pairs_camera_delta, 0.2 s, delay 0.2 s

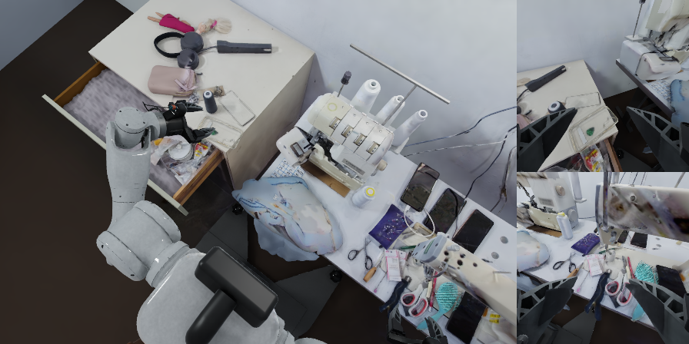R 415 387 842, 27 -55 79, 95 30 -11, 79. L -171 -170 1013, 71 -21 67, 50 82 -27, 79. Camera 1044, 0 -31 -95

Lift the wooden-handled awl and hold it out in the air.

R: position x=-12 y=-26 z=+43 rotation rx=-0.5 ry=+0.2 rz=+7.7
